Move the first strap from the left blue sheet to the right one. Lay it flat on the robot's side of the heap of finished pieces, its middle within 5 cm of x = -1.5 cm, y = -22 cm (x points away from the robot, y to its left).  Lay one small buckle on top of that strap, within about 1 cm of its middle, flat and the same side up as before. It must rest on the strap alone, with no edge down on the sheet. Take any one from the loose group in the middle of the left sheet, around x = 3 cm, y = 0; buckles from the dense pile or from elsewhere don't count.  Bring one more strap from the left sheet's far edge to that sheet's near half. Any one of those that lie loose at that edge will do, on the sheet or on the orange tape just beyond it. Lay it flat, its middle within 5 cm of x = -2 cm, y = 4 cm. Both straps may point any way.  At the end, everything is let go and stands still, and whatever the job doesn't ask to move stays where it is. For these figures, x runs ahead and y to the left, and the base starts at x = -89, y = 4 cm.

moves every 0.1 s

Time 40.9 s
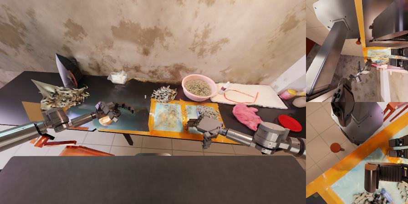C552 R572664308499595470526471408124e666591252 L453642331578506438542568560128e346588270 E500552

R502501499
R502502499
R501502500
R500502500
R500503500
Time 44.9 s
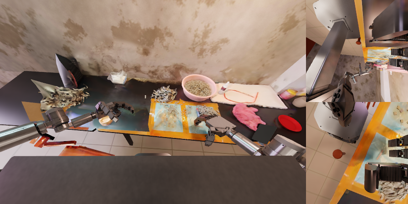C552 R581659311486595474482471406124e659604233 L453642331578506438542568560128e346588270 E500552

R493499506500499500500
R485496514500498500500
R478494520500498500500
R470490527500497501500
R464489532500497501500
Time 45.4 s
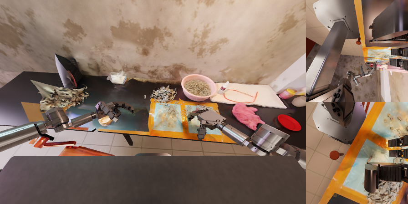C552 R570656321487595472486471405124e652610247 L453642331578506438542568560128e346588270 E500552

R461489535501497500500
R459490536501497501500e471505555
R457494535e467503551
R458498536
R457503534500501500500
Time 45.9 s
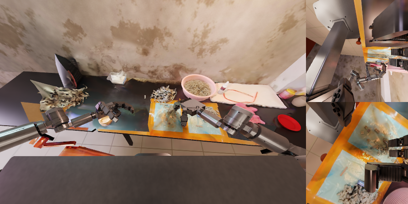C552 R547654340488595472489471405124e634615272 L453642331578506438542568560128e346588270 E500552

R456507532500502500500
R457509531500503501500
R458510530500503501500
R464508524500503500500
R471506520e460504503
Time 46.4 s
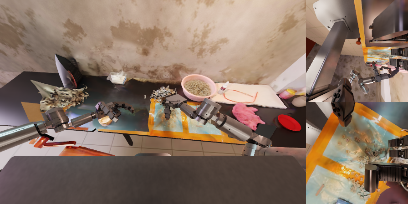C552 R527660354487595473484471406124e610618281 L453642331578506438542568560128e346588270 E500552

R481504513e472505498
R488502507500501501500
R494502503
R498500501
hold
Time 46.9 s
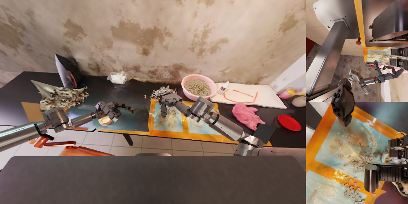C552 R522661357486595473483471406124e602619281 L453642331578506438542568560128e346588270 E500552

hold
R500501500
R499502500500501500500
R499503499
R500503499
R500503499500501500500
R499502500e495504494
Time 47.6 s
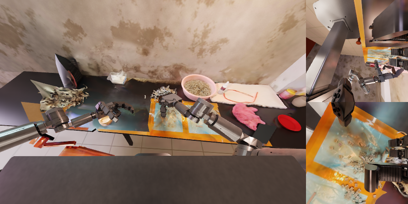C552 R522661357486595473482471406124e601619280 L453642331578506438542568560128e346588270 E500552

R499502500
R499503499
R499503499500501500500
R500503500
R500503500
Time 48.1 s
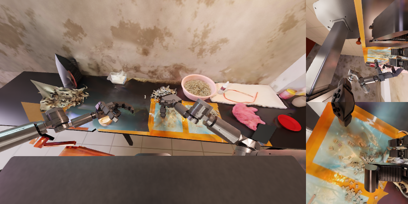C552 R522663357486595473481471406124e600621278 L453642331578506438542568560128e346588270 E500552

R500502499
R499502499500501500500
R499503500
R499502500
R500503499500501500500
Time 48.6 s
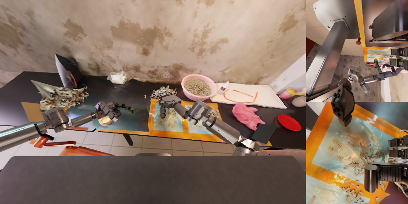C552 R522664357485595474480471406124e599621277 L453642331578506438542568560128e346588270 E500552

R499503499e495504494
R499502500
R500502500
R500503500
R500503500
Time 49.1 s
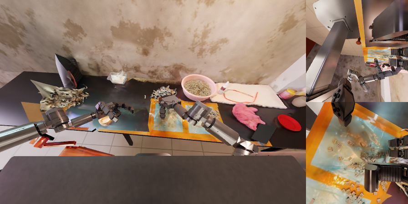C552 R522665357485595474479471407124e598622276 L453642331578506438542568560128e346588270 E500552

R500503500
R500502500
R500502500
R500503500
R500503500
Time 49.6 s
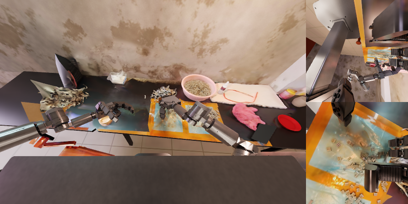C552 R522666357485595474479471406123e598622275 L453642331578506438542568560128e346588270 E500552

R500500500
R500500500
hold
hold
R500502499
R499503499
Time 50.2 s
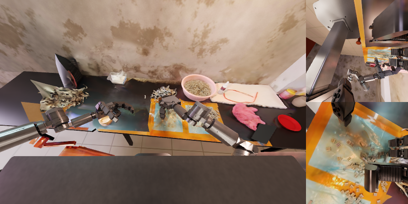C552 R521666357485596474479472406123e599622276 L453642331578506438542568560128e346588270 E500552

R501502499500498500500
R503501499500495500500
R507501498500489500500
R510501497499484500500
R510501495499480500500
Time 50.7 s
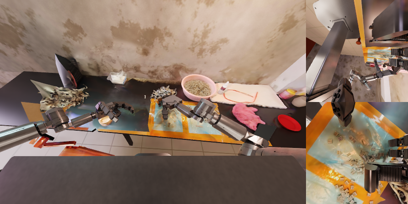C552 R524666356490596472499472404123e609617282 L453642331578506438542568560128e346588270 E500552

R508501494500478500500
R500501491500485500500
R494500490500493499500e505485513
R488500487500500500500
R487500487500504500500
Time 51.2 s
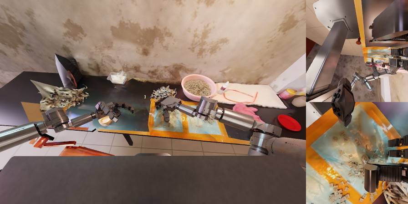C552 R521666350495596471515472405123e617608290 L453642331578506438542568560128e346588270 E500552

R487501488500506500500
R489501489500507500500
R492501492499505500500
R495501495499503500500
R498496498e495509491
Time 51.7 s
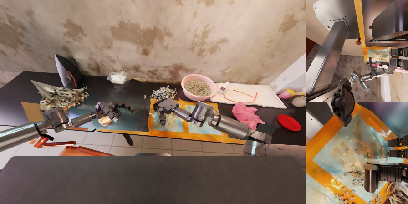C552 R517666346493595471506471404124e610616284 L453642331578506438542568560128e346588270 E500552

R500492499e498506493
R494492505500509501500
R490493512500517501500
R489496511500516501500
R491498509500513500500
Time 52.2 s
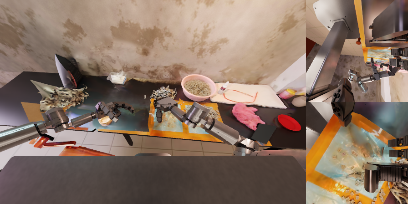C552 R514663350487595473486471405124e599621278 L453642331578506438542568560128e346588270 E500552

R495499504500507500500e478506488
R498500501e491504492
hold
hold
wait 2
R504503498500495500500
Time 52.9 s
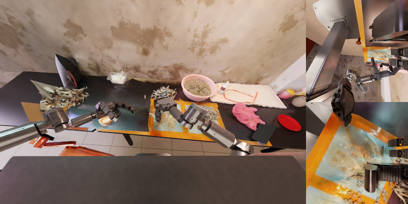C552 R513664350486595472484470406124e594622275 L453642331578506438542568560128e346588270 E500552

R509507495500490500500
R507508497500494499500
R502507500
R500505500
R500504500e497505493
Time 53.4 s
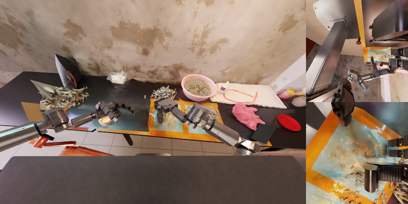C552 R516667350489595472490471405124e599622275 L453642331578506438542568560128e346588270 E500552

R499502497e493507488
R497501493500502501500
R495501485500506501500
R493501479499508500500
R493500474499507500500
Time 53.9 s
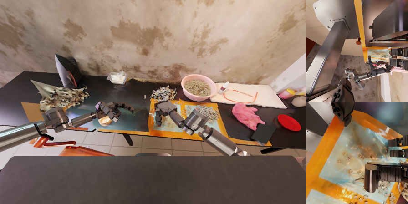C552 R514667343487595473482471406124e593627265 L453642331578506438542568560128e346588270 E500552

R494500471500506500500
R496501469500504500500
R498501469
R500501470e494508463
R502501470e494507460
